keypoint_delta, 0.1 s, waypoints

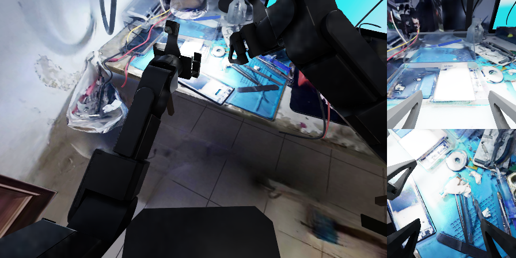R 131 285 392, -25 85 47, 88 0 47, 79. L -26 328 462, 33 20 92, 94 1 -34, 87. Base. Camera 374, 0 86 51, 100 0 0

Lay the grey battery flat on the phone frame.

R500500500504499503497499498 L499503505496499501505503498 B500500500
